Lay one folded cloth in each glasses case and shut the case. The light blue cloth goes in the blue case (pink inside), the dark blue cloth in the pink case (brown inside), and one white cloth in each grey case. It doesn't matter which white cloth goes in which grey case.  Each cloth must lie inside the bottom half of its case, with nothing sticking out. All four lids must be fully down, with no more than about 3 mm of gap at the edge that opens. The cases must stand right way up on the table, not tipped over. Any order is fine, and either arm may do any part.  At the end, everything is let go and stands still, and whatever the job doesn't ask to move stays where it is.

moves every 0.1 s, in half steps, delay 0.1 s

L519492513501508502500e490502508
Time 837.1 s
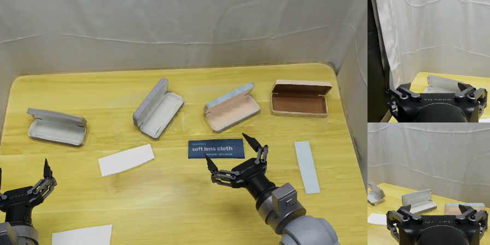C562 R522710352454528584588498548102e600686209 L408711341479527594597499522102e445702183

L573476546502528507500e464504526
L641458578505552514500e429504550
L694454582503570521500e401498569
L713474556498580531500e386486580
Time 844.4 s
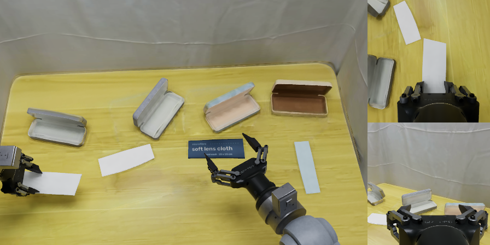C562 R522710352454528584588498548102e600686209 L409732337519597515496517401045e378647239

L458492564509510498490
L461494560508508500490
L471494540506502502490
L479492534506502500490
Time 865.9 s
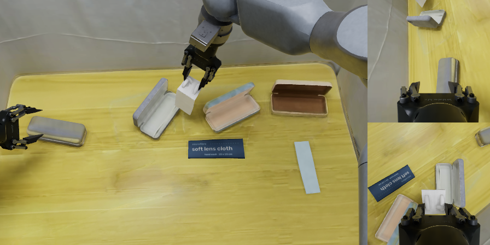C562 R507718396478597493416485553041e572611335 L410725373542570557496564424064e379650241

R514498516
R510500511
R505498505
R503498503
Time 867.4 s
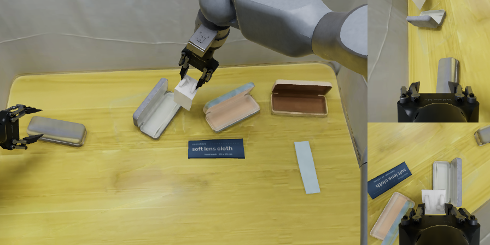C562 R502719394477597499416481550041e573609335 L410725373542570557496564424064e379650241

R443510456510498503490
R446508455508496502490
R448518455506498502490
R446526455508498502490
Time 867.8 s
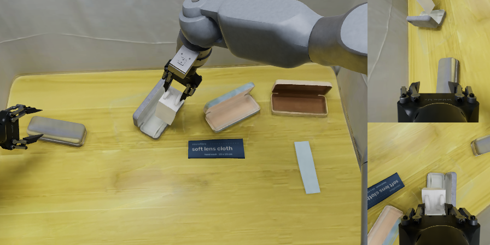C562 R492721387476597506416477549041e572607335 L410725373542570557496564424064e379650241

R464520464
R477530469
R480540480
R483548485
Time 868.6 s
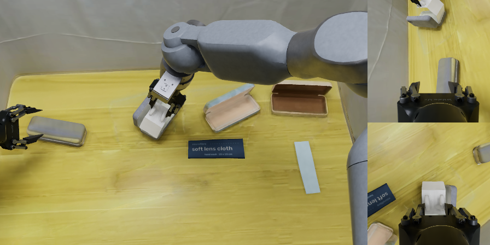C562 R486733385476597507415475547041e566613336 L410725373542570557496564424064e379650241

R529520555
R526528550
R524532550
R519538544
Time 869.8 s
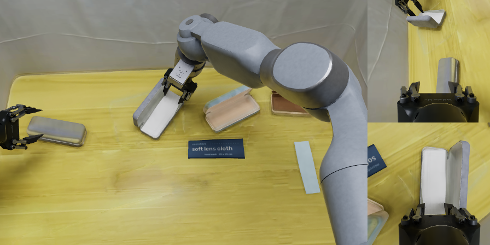C562 R492749403476597507416476548048e555630336 L410725373542570557496564424064e379650241

hold
hold
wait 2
R503486497
R509468496
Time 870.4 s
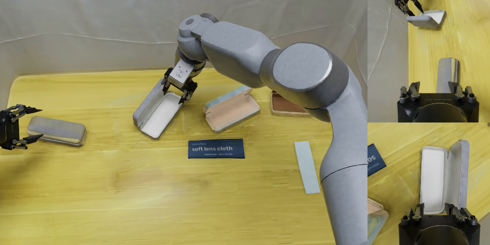C562 R493748403476597508416475548046e557628336 L410725373542570557496564424064e379650241

R517444498499498502495
R521432499499498502495e547458502
R527426507500500500460e546460500
R529422514500500500460
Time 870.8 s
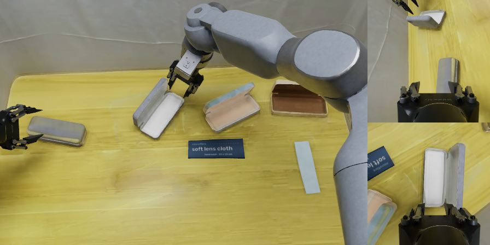C562 R498737404476597507416476548032e563622337 L410725373542570557496564424064e379650241

R517450513500500500468
R505480505499500502488
R497500495
R499500496
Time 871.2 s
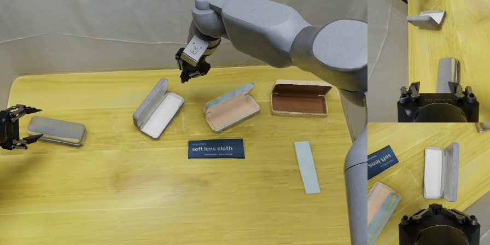C562 R500730406476597507416475548000e568618336 L410725373542570557496564424064e379650241

R499500498
hold
R497500497
R497500497
R497500497
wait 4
R474500487500498515500
R451500475503496530500
R447502467502496533500
R446502463500496533500
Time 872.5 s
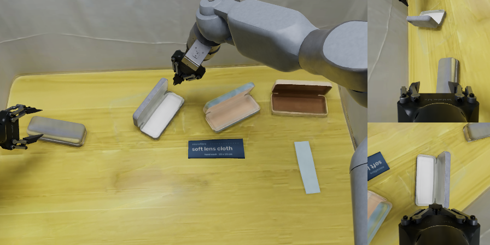C562 R492730402460591508420461546000e572620336 L410725373542570557496564424064e379650241

R441500464502496533500
R445502467502496533500
R449514480500498525500
R451526497500500516500
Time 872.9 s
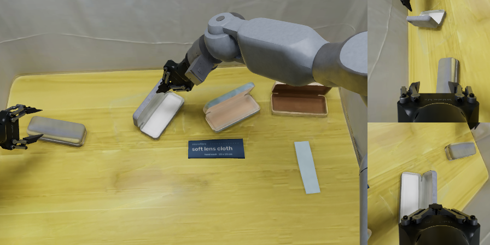C562 R480731396440580507430444544000e577624335 L410725373542570557496564424064e379650241

R469530506500500508500
R492532506
R514520504
R524512494
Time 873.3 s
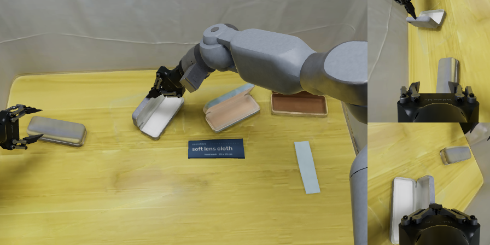C562 R474734396436577507433440544000e575629335 L410725373542570557496564424064e379650241

R534512488
R537514487
R535518484
R535520484
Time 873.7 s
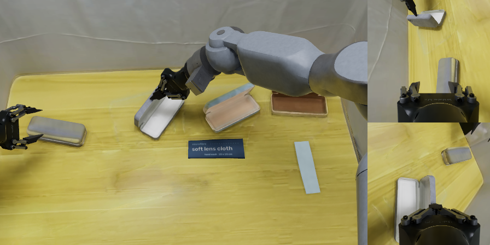C562 R478734394436576507434440544000e578628334 L410725373542570557496564424064e379650241

R515498498
R495474511
R463478530
R443486545
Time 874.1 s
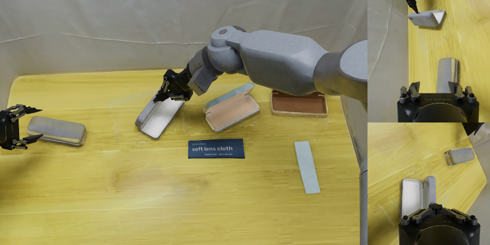C562 R477732395437578506432442544000e577627334 L410725373542570557496564424064e379650241

R461498531
R494518515
R513530505
R522528493
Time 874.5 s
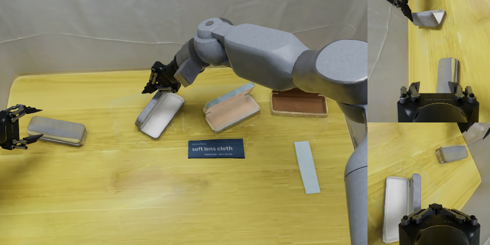C562 R472734399437577507432441544000e571629335 L410725373542570557496564424064e379650241

R531518485
R535512484
R533510484e539504492
R534514482e539506492
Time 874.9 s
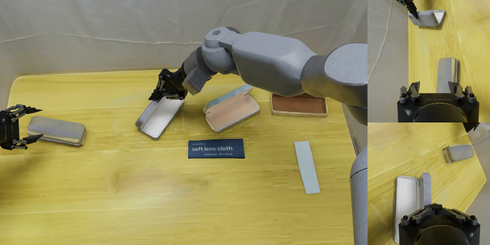C562 R478737395437578507432441544000e576630334 L410725373542570557496564424064e379650241

R537520479
R537532477
R539540477
R530540481
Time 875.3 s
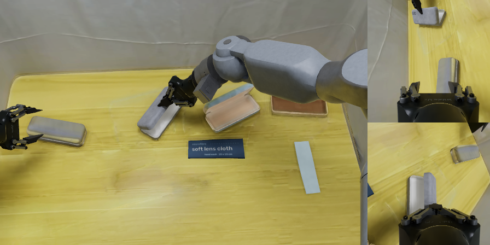C562 R484741392437577507433441544000e581632333 L410725373542570557496564424064e379650241

R522538487
R510522494
R508510500
R510468503502500499521
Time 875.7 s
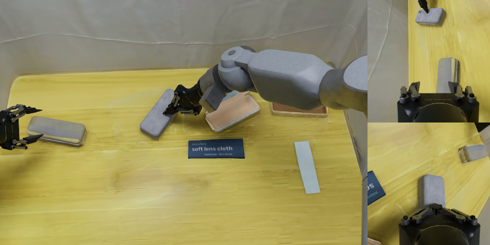C562 R486746390437577507433441544000e584632332 L410725373542570557496564424064e379650241

R514432502502500499521
R515396504502500501540
R514384502501500502540
R508424502501500502538
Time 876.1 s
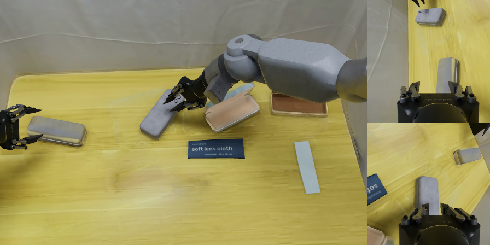C562 R490730389438578507432442544042e589626331 L410725373542570557496564424064e379650241

R499468502502500501522
R499498498500500500509
hold
hold
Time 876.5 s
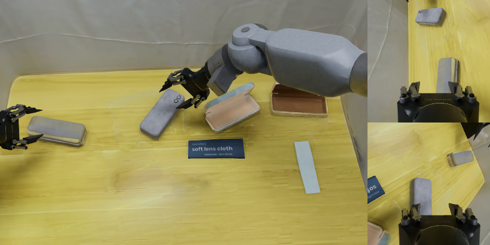C562 R490726389438578508432441544063e592622330 L410725373542570557496564424064e379650241

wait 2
R511502499501498496500e500494500
R541516492505490489500e505482497
R583534483510482478500e514468495
R628548476513476466500e521454489
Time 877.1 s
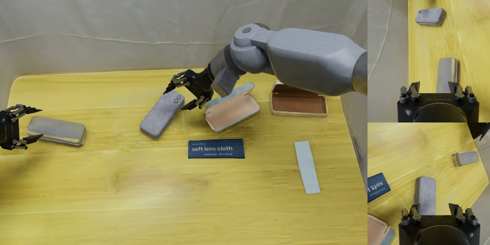C562 R498730388443582507425445537063e594618329 L410725373542570557496564424064e379650241

R663554462513472460500e527444484
R692552453509470457500e530438479
R715548439503468455500e534438474
R724536428499470456500e534440472
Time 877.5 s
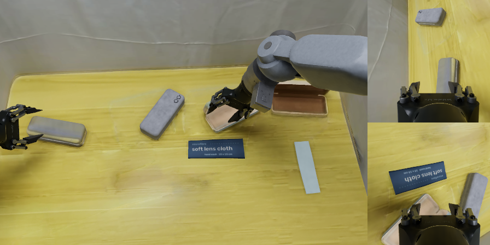C562 R536741379469595503406469515063e599608326 L410725373542570557496564424064e379650241

R718526419494474459500e533444469
R698516416491476464500e531452469
R666508420489480470500e526462472
R623502433491488479500e521472476
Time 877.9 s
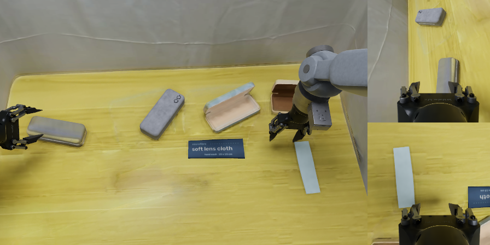C562 R576745363495600495400495498063e605599321 L410725373542570557496564424064e379650241

R571498457493494488500e514482485
R528498480e506492493
R505498497
hold
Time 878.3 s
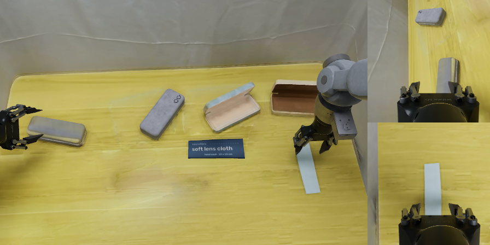C562 R585745358500600491400500496063e607596318 L410725373542570557496564424064e379650241

hold
hold
R502514501500498500487
R502526501500498500487
R502530499500500500490
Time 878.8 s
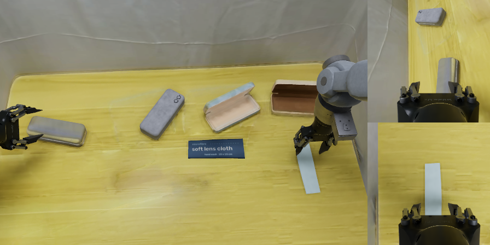C562 R585747357500600491400500495053e606597319 L410725373542570557496564424064e379650241

R502520501e477504517
R501518502e473498518
R506516502
R504518499
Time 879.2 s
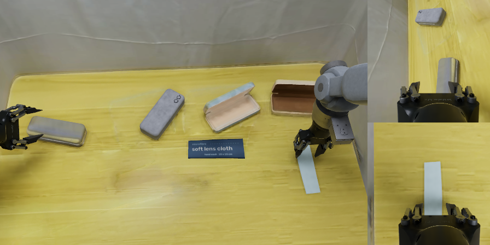C562 R585751358500600492400500495051e603598322 L410725373542570557496564424064e379650241

R502516499
R500514500
R499514502e476502514
R499510502500500500473e476498512
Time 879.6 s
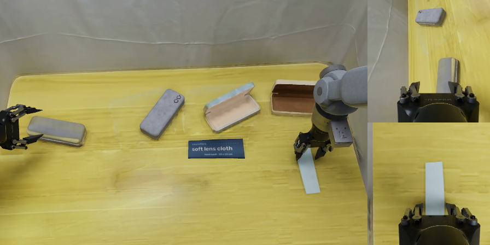C562 R585754357500600492400499495051e602600323 L410725373542570557496564424064e379650241

R504504501500500500473
R504504499500500500480
R505504497500500500489
R505504497501500498489
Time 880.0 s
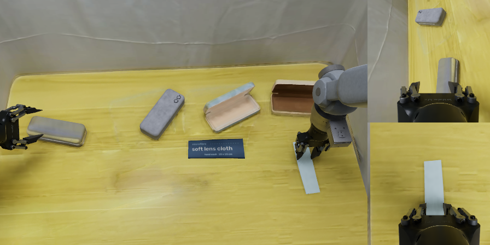C562 R585754358500600492400499494036e599599324 L410725373542570557496564424064e379650241

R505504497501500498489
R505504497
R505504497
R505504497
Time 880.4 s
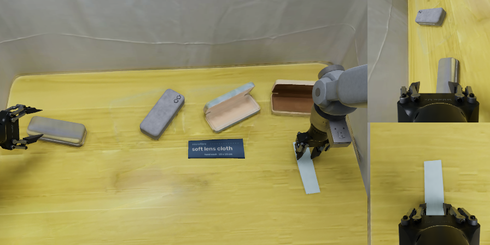C562 R585754358500600492400499494036e600598323 L410725373542570557496564424064e379650241

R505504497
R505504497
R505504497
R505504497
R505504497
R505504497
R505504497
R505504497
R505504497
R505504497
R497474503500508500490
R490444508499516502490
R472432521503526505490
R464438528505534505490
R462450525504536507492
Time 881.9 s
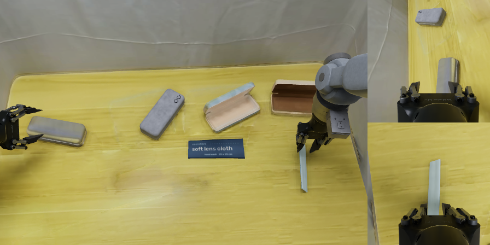C562 R581743361496600493401497513026e601592321 L410725373542570557496564424064e379650241

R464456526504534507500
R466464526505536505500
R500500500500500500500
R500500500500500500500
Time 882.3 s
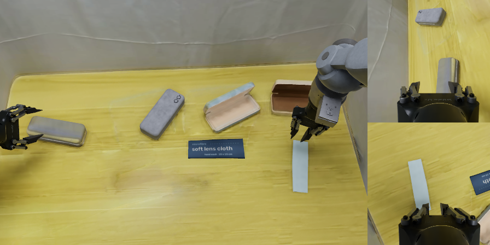C562 R576736365493600497404494528024e602589319 L410725373542570557496564424064e379650241

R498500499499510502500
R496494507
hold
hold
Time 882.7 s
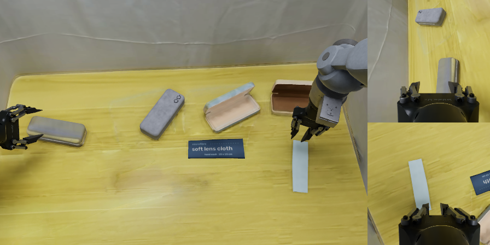C562 R576737364492600497405493532024e602588318 L410725373542570557496564424064e379650241

hold
R511484488497490495522
R525470476494478492522
R527490474494478492519
R525518476495484495507
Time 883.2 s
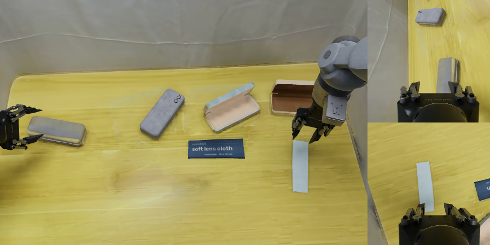C562 R579733362496600494402498521046e602587317 L410725373542570557496564424064e379650241

R516522479497490497500
R507524487
R502528494
R503530497
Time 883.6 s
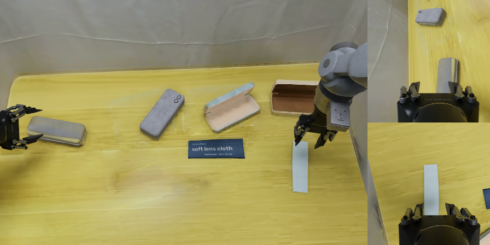C562 R581738359498600492401499517048e602588318 L410725373542570557496564424064e379650241

R502522499
R502518501
R500516500
R502518501
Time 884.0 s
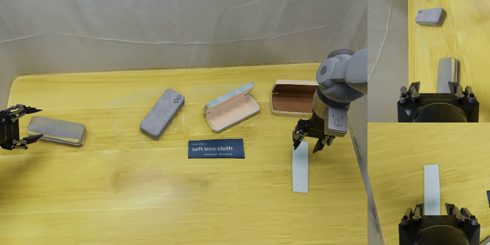C562 R581742358498600492401499517048e602591320 L410725373542570557496564424064e379650241

R501516502
R501514502
R501508502
R501504502
